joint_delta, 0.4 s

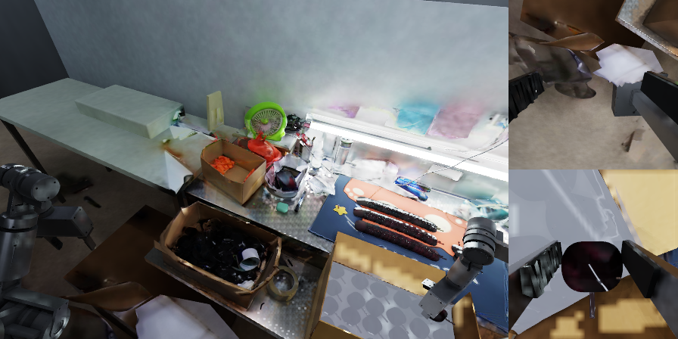R joints 135 -11 -148 -112 71 94 21, 344 -595 22, -6 -11 -99, 48 -87 7, 57. L joints 56 73 -86 -107 -15 140 -21, 483 526 146, 3 -2 -100, -2 -100 1, 96. Torso joints 374. Base. Camera 57 0 832, 76 -3 -65, -1 -100 3

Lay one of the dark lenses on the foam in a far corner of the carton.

R488497502504492489500513 B500500500
